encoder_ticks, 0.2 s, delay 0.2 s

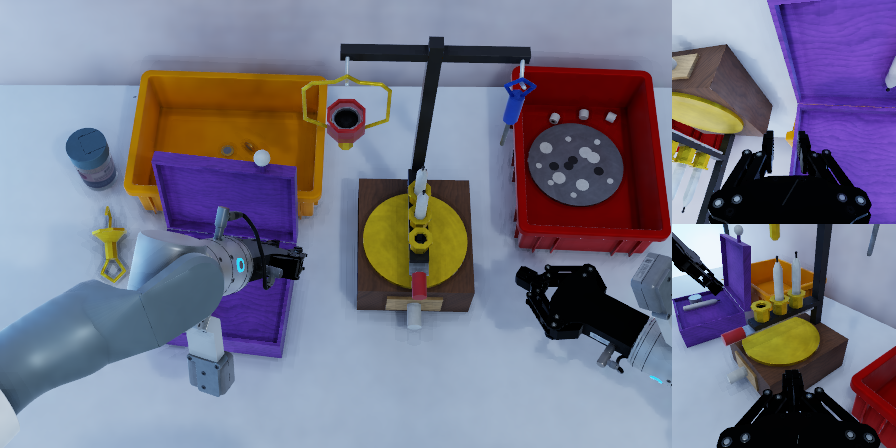R joints 19 48 -36 -91 44 -2 30, 502 -102 118, 55 81 -18, 83 -56 0, 0. L joints -96 53 109 -98 60 -35 -24, 526 165 112, 48 -32 -81, 34 93 -17, 23. Camera 97 94 1056, 44 1 -90, 3 -100 0
2269,2592,1635,1016,2548,2020,2388,0,956,2651,3284,931,2730,1653,1778,23

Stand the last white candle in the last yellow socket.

2269,2592,1635,1016,2548,2020,2388,0,931,2556,3288,1095,2540,1472,1645,23
